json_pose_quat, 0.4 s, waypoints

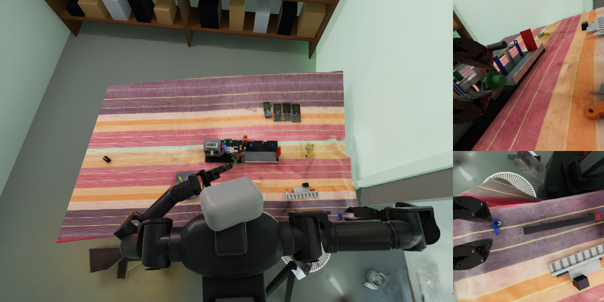R 51 -620 63, 7 27 -96, 97 -24 0, 26. L 351 -12 96, 45 -68 -57, 5 66 -75, 36. Camera 66 0 1286, 30 0 -96, -5 -100 -2
{"right": {"position": [0.051, -0.620, 0.063], "rotation": [0.086, -0.780, -0.609, -0.111], "gripper": 0.026}, "left": {"position": [0.351, -0.012, 0.096], "rotation": [0.222, -0.076, 0.883, -0.407], "gripper": 0.036}}

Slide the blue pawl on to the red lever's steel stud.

{"right": {"position": [0.052, -0.612, 0.030], "rotation": [0.084, -0.781, -0.609, -0.109], "gripper": 0.027}, "left": {"gripper": 0.037}}
